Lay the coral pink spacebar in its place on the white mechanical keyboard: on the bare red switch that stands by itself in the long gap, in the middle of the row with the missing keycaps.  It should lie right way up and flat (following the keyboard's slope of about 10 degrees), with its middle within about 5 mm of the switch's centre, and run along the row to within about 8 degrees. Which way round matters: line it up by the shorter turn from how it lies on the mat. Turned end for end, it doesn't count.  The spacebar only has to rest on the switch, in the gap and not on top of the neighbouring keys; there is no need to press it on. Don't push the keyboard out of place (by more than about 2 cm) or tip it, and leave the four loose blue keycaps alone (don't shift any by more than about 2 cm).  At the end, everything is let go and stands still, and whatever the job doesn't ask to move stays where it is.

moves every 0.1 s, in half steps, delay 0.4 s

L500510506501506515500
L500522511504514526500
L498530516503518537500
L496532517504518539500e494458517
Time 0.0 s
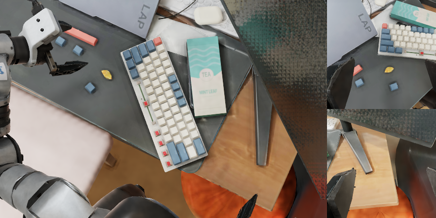C577 R555718253547531583586504450080e505701177 L458701329574559531542494409080e426689272

L496532519504518539490e494454519
L499534515503518535490
L501532515505518535488
L499532515505518536493
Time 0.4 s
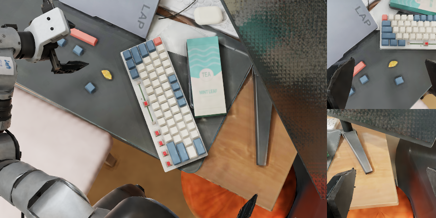C577 R555718253547531583586504450080e505701177 L458704331567570526535502406080e426685275

L496530519506518538491
L493530520504518539493
L490532519505518541490
L490534519505516541493
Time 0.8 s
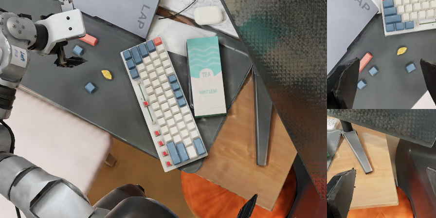C577 R555718253547531583586504450080e505701177 L459710333552583520522510403067e426679278

L487534518505516541490e522480524
L488532519506516543493e524486525
L486532518504518544485
L486534518506518543488
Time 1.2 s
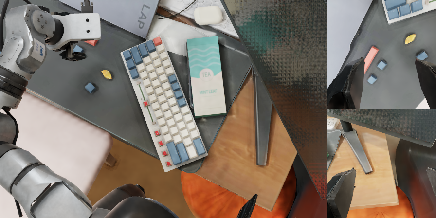C577 R555718253547531583586504450080e505701177 L459714336535592518506516402056e429675283

L483536517504516544493
L484532519506516543500
L484526521506516543500
L484526521506518543500
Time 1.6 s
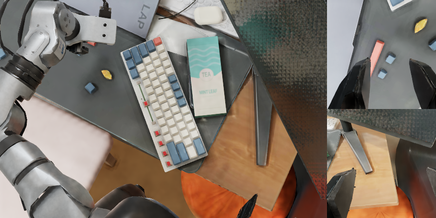C577 R555718253547531583586504450080e505701177 L460719340515597518490520402040e434673287

L487524522507518542500
L487522522507516540500
L489512517507510529500
L491508516505506519500
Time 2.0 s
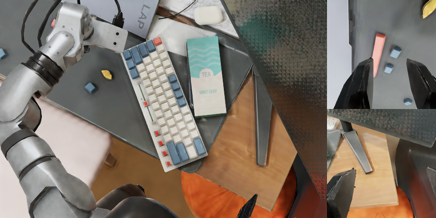C577 R555718253547531583586504450080e505701177 L459725342494598519474517405037e439676291

L496508517505504513500
L501508519504504511500
L498506518506504511500
L496506519505504509500
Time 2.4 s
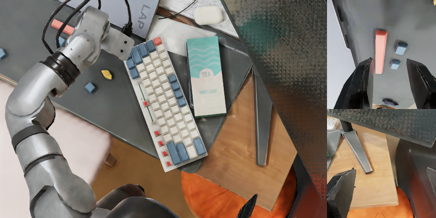C577 R555718253547531583586504450080e505701177 L458730344477595522462512408037e445679293

L500506517505504509500
L502504516505504507500
L501498513504502505500
L500494511
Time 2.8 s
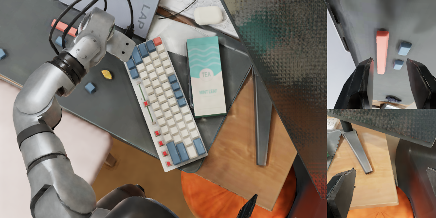C577 R555718253547531583586504450080e505701177 L457732346472593524459511409037e447681293

L503492507
L505492507
L505492507
L503492507
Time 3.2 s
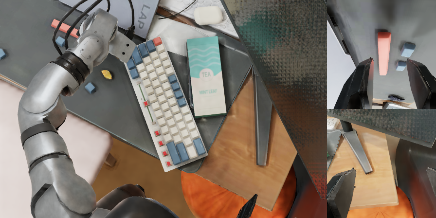C577 R555718253547531583586504450080e505701177 L457734347469592524457509410037e449682294

L503494507
L501496504
hold
hold
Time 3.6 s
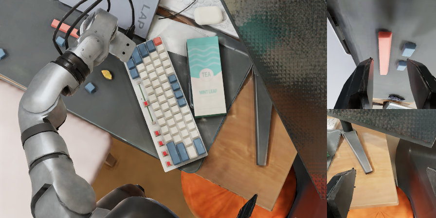C577 R555718253547531583586504450080e505701177 L457734347469592525457510410037e449682294

hold
L490508508500500500490
L480516516500500500491
L482514515500500500495
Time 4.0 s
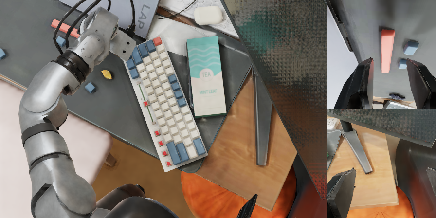C577 R555718253547531583586504450080e505701177 L457733348469592526457511410037e450682294

L485516510
L488520509
L488520507
L488518507
L491512504
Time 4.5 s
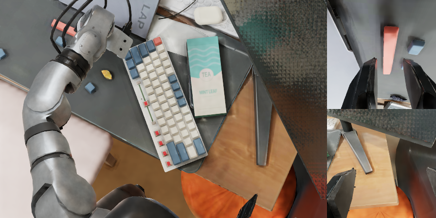C577 R555718253547531583586504450080e505701177 L455735350469592526457511410029e451682294

L494512502
L494514502
L494518500
L496514500
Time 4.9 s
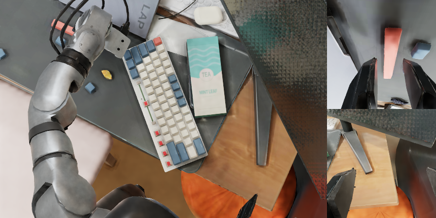C577 R555718253547531583586504450080e505701177 L454738351470592526457511410029e453683295

L496506500
hold
hold
hold
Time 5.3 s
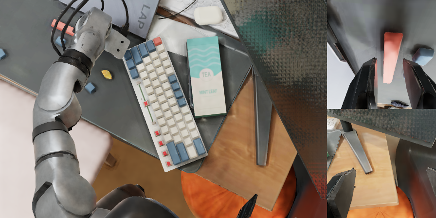C577 R555718253547531583586504450080e505701177 L453741351470592526457511410029e455684295

L498500501501500502481
L498500501500500500481
L498500501500500500490
hold
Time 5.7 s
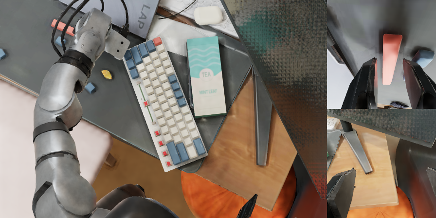C577 R555718253547531583586504450080e505701177 L453741351469592526457511410029e455684295

hold
L500500500500500500495
L502500499500500500505
hold
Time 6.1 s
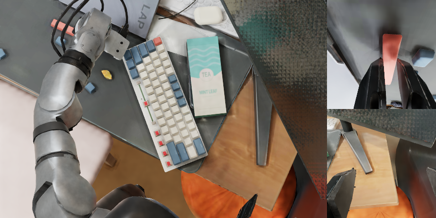C577 R555718253547531583586504450080e505701177 L453741351469591526457511411014e455684295

hold
hold
hold
L502476495
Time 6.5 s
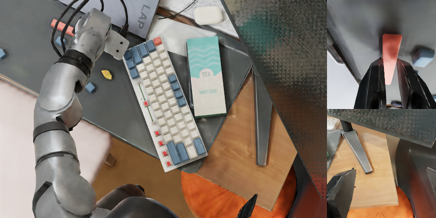C577 R555718253547531583586504450080e505701177 L453741351469591526457511411014e455684295

L505452490
L527436468502516495500
L548432447505530490500
L567452434504538488500
L579470431505538485500
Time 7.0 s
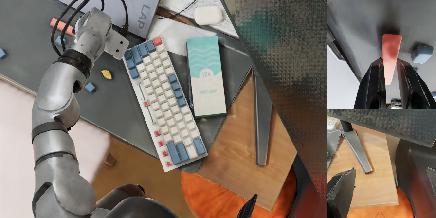C577 R555718253547531583586504450080e505701177 L453739351468591526456510411014e453683294

L565482441505532485500
L557484442506530487500
L557488442508530486500
L552490446508528488500
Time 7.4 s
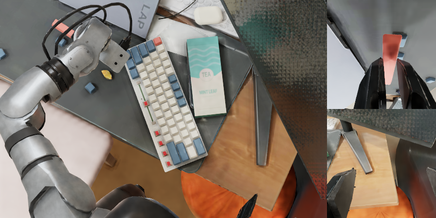C577 R555718253547531583586504450080e505701177 L456730343472591531445511417014e441678291

L552490446509528490500
L552486446511530489500
L547488448510530492500
L545494444508530493500
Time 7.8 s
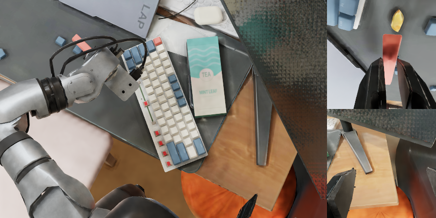C577 R555718253547531583586504450080e505701177 L465729331483592536431515430014e435675288

L547498444508530493500
L543502443508530493500
L527500464507520495500
L521502471505512496500
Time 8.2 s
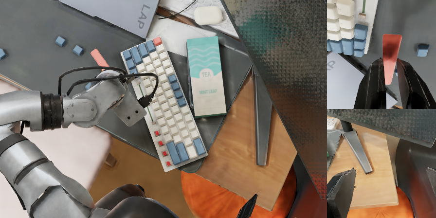C577 R555718253547531583586504450080e505701177 L474728319496591541419522445014e433675286

L522506472503508497500
L525506469503508497500
L519504478504508499500
L516502481504506499500
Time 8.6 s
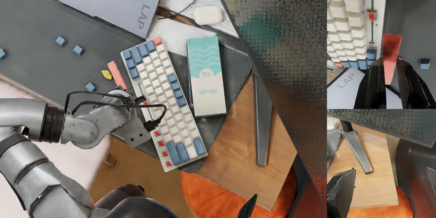C577 R555718253547531583586504450080e505701177 L480729311505590544413525458014e433677286

L513502484
L513502484501504497500
L511502485
L511502485501506497500
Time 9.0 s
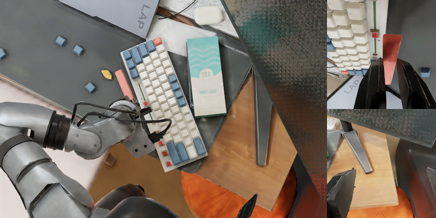C577 R555718253547531583586504450080e505701177 L484730306508590544411526462014e435682286

L511500485503504497500
L509498490
L506498493
L504498499
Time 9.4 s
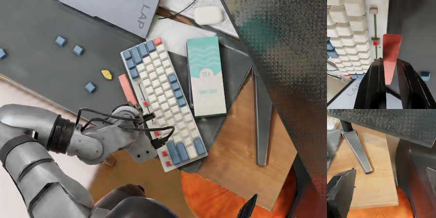C577 R555718253547531583586504450080e505701177 L485731304508589544410526464014e436684286

L505498496
L505498496
L506498498
hold
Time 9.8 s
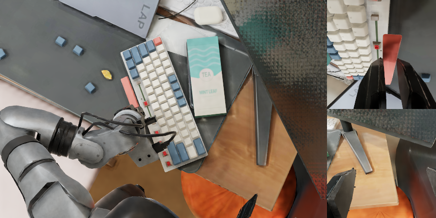C577 R555718253547531583586504450080e505701177 L486731303509589545410527465014e437686285

hold
hold
hold
hold
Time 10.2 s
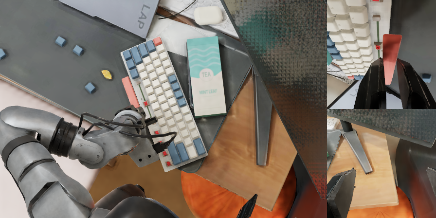C577 R555718253547531583586504450080e505701177 L487731302510589545410527465014e437686285

L511506502
L522510502504500499500
L524514506
L515514507506500504500
L509510507504500505500
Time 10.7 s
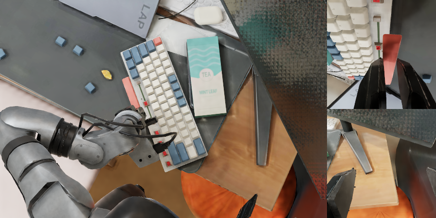C577 R555718253547531583586504450080e505701177 L487731302510589545410528465014e437687285

L506510504
L503514503
L503516503
L504516505e512498508
